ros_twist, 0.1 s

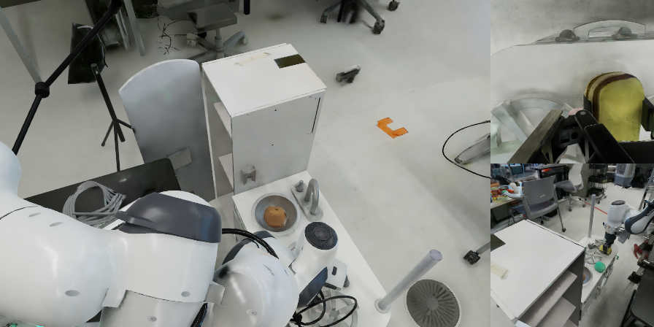R 565 -98 44, -2 1 -100, -6 100 2, 44. Camera 312 -354 1029, 21 58 -78, 94 -34 0

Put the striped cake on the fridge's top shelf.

twist: {linear: {x: -0.007, y: 0.026, z: 0.160}, angular: {x: 0.01, y: -0.07, z: -0.08}}
gripper: {position: 0.004}
